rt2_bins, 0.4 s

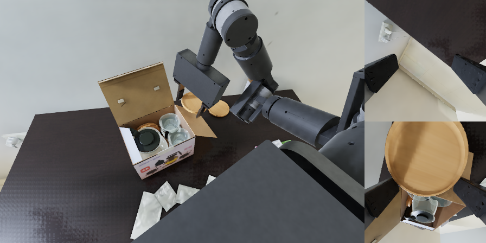R 439 -286 159, 11 16 -98, -98 -17 -14, 86. L 527 380 180, 22 0 -98, -97 -14 -21, 86. Base. Head -35 55. Camera 137 -47 601, 48 -33 -81, -57 -82 0

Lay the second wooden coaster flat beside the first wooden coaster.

0 141 91 115 131 130 160 48 128 128 128 128 128 128 0 128 128 128 128 128
